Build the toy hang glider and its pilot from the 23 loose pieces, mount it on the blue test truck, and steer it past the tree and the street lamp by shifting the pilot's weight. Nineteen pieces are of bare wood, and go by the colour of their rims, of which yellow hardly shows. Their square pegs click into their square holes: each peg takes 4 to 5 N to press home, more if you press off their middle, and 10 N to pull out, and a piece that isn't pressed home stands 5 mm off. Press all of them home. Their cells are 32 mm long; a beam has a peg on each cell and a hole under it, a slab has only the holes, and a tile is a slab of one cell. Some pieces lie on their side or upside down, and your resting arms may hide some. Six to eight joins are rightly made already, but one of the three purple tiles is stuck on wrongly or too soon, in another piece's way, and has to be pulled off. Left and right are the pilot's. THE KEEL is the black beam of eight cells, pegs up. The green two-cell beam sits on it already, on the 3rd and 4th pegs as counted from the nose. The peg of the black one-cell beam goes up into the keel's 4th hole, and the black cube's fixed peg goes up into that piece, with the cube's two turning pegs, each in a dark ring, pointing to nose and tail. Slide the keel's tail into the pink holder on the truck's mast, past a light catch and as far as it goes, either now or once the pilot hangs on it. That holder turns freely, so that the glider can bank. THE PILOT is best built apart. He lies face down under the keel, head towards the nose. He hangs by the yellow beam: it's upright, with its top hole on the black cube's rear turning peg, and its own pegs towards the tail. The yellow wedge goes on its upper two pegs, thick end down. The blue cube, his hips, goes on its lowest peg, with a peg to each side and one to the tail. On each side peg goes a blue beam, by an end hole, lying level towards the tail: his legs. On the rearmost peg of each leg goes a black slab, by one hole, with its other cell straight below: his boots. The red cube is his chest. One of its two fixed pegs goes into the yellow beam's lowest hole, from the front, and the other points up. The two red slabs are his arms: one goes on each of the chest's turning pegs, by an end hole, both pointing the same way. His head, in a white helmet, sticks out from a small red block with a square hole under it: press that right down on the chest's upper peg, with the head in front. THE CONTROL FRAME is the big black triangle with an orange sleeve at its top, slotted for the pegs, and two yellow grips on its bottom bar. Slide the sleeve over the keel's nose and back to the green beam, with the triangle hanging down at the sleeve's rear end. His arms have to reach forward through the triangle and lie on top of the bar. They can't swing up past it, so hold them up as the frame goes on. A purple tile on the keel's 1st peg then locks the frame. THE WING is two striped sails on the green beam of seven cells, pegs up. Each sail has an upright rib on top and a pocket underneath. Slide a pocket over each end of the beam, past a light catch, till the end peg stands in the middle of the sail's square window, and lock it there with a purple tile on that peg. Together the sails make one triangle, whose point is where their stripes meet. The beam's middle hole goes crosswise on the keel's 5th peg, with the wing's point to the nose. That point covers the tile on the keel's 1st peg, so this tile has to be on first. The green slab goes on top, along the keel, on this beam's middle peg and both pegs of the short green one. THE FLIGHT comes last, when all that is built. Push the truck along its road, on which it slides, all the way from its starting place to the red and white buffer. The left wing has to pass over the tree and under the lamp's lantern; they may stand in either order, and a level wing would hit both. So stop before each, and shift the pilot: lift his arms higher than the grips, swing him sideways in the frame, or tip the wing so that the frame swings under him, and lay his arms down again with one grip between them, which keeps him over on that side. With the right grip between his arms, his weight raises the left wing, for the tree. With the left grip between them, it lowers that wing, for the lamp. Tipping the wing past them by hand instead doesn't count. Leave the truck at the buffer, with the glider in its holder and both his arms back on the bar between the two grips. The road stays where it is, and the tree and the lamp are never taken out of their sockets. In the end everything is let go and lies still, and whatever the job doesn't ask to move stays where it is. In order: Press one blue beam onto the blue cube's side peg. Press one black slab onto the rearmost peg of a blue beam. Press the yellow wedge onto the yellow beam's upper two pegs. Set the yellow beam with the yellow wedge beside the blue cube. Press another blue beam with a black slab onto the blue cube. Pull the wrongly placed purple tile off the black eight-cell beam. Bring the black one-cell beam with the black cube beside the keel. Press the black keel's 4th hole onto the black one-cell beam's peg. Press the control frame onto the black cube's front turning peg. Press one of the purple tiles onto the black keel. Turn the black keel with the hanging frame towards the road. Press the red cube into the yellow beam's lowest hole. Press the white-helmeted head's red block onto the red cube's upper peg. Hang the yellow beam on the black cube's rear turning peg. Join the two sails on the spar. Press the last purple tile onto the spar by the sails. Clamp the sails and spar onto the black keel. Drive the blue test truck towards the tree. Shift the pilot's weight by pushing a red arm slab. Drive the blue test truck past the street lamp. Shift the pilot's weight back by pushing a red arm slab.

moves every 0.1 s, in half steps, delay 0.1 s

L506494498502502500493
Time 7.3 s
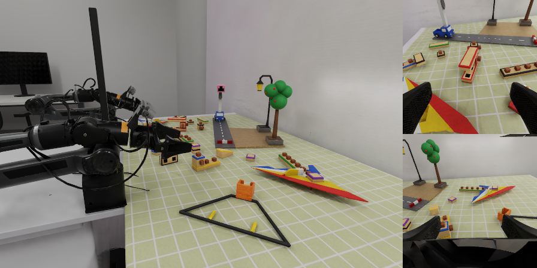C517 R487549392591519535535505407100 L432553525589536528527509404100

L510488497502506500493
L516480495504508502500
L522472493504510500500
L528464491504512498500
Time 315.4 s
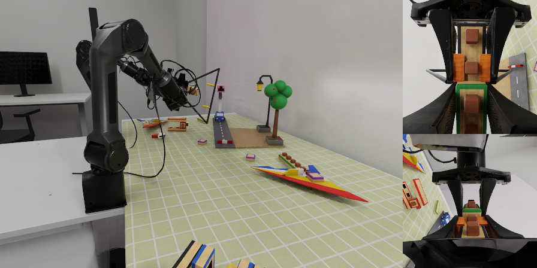C517 R475524489496497600520402497040 L478525492586520452479598502031

R508508506 L478486453496522494490
R508508504 L479486451496522494490
R508508504 L480486453496522494490
R508508504 L480486453496522494490
R508508504 L478486453496522494490
R508508504 L478486453496522494490
R508508504 L480486453496522494490
R508508504 L480486453496522494490
R508508504 L478486453496522494490
R508508504 L478486453496522494490
R506506504 L484488461498518496490
R504506502 L488492469498514496490
R504504502 L489492473498512496490
R502504502 L491494478498510498490
R502504502500500500490 L495496484498508498490
R502502500 L497498488500504498490
R500502500 L498500492500502500490
L500500494
R500502500500500500518 L498500494
R500502500500500500518 L498500494
R500502500500500500515 L498500494
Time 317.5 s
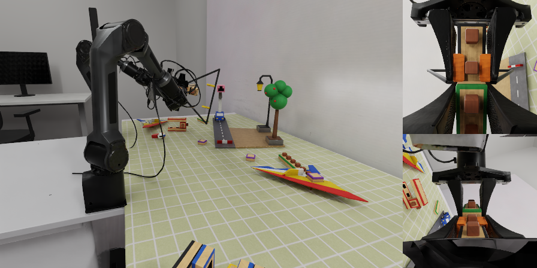C517 R475525489497497600520402497048 L478525492586520452479598503031

L500500494
L500500496
hold
hold
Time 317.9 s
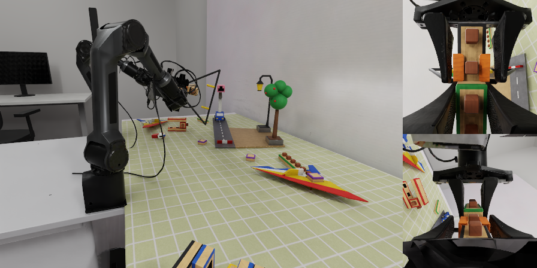C517 R475525489497497600520402498057 L478525491585519451479598502031

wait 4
R501500472
R501502446
R514500429494508492505
R524496425489514481505
R543498438479526473500
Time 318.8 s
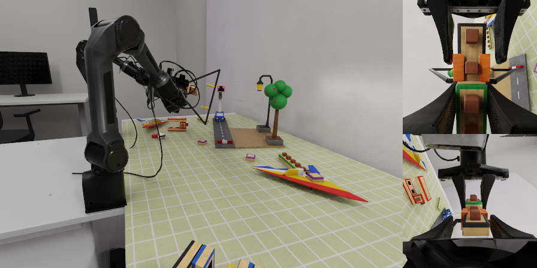C517 R477525482499498600518402498060 L478525491585519451479598503031

R559506447472536466500
R573516452460544462500
R581524450454546462500
R591532447448548467500
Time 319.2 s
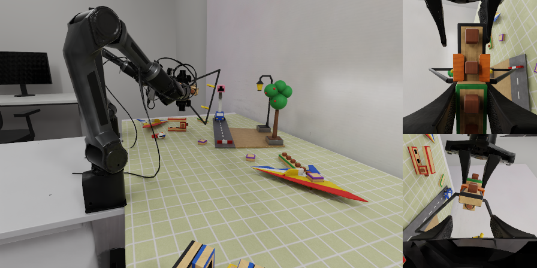C517 R485525473518511598500401511061 L478525491585519451479598503031

R593534445443548471500
R595540445439544477500
R593546445435542481500
R589554443433538487500
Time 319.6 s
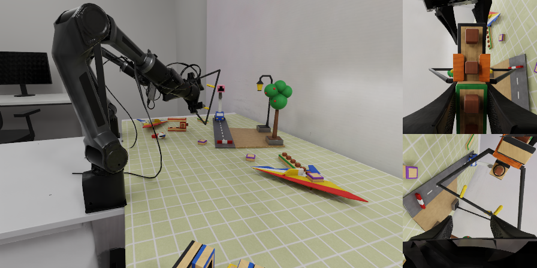C517 R500531465545535582492410543061 L478525491585519451479598503031

R585562444428534490500
R583574444426532500500
R579578444426532506500
R575582444425528512500
